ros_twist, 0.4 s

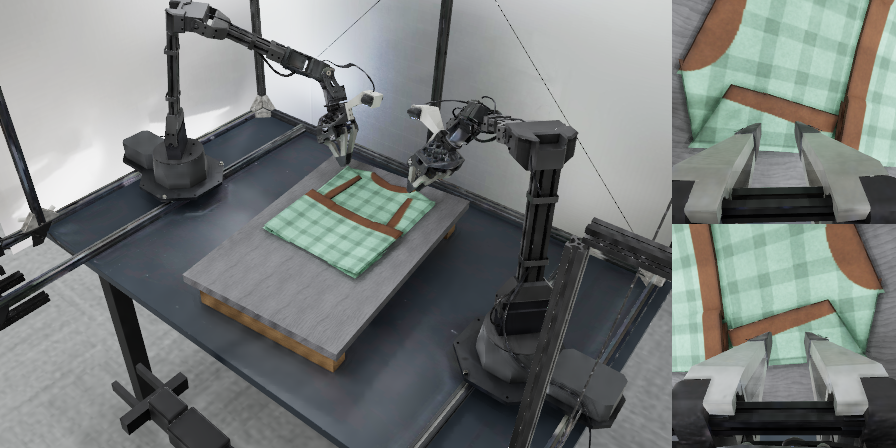R 207 -98 150, -28 43 -86, 93 -9 -34, 25. L 193 96 145, -21 -44 -87, -90 -26 35, 26. Camera -827 -729 989, 60 50 -62, 64 -77 0

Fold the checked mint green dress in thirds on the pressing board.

right_twist: {linear: {x: 0.070, y: 0.013, z: -0.014}, angular: {x: 0.01, y: -0.42, z: -0.12}}
right_gripper: {position: 0.026}
left_twist: {linear: {x: 0.068, y: -0.001, z: -0.012}, angular: {x: 0.04, y: -0.42, z: 0.11}}
left_gripper: {position: 0.026}
